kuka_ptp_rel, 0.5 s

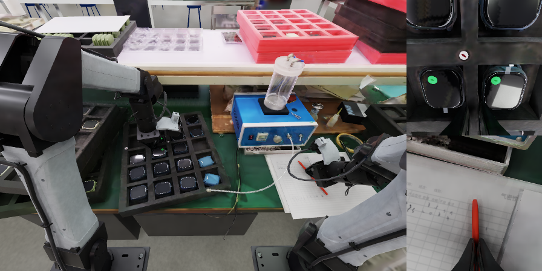R joints -45 90 33 -16 -32 -59, 253 -360 17, 55 18 -81, 32 -95 0, 5. L joints -11 110 75 -54 -1 66, 343 167 44, 1 1 -100, -97 -24 -1, 13. Camera -62 2 516, 69 -2 -72, -1 -100 1

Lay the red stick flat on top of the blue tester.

R: PTP_REL {A1 -0.23, A2 -10.03, A3 8.36, A4 -18.14, A5 0.03, A6 -0.31}
R: GRIP(0.0)
L: PTP_REL {A1 0.11, A2 1.42, A3 0.29, A4 0.67, A5 -0.01, A6 0.28}
L: GRIP(11.6)
